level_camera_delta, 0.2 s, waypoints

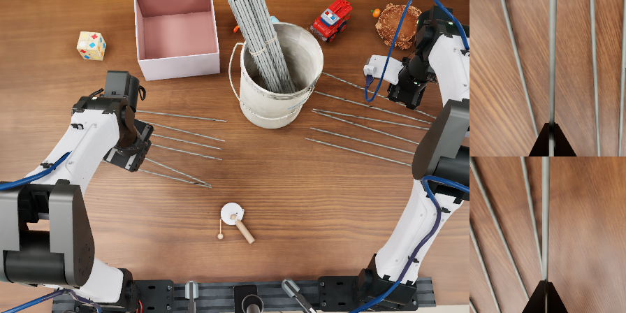R 381 834 410, 1 100 2, 42 -2 91, 3. L -206 835 272, 0 100 5, 38 -4 92, 3. Camera 894, 1 95 31, 100 -1 0

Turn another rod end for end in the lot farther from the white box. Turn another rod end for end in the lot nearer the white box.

R504486477504551502497 L498484502507551504497
